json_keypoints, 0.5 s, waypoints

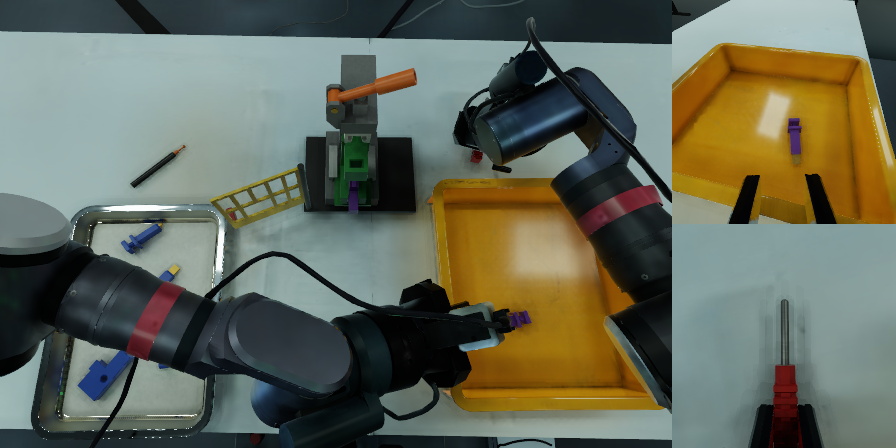R 484 -246 28, 42 -12 -90, -26 -97 1, 16. L 156 -156 116, 22 -84 -50, -97 -26 0, 31. Camera 139 14 612, 29 0 -96, 1 -100 1
{"right": {"points": [433.4, -231.9, 135.7, 488.3, -228.8, 27.6, 479.0, -263.4, 27.8]}, "left": {"points": [129.3, -55.4, 175.6, 131.4, -162.5, 115.8, 180.8, -149.4, 115.9]}}

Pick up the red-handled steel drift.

{"right": {"points": [456.4, -229.3, 135.6, 509.6, -233.3, 27.7, 504.5, -252.7, 27.7]}, "left": {"points": [129.4, -55.4, 175.4, 131.0, -162.7, 115.6, 181.4, -149.4, 115.8]}}
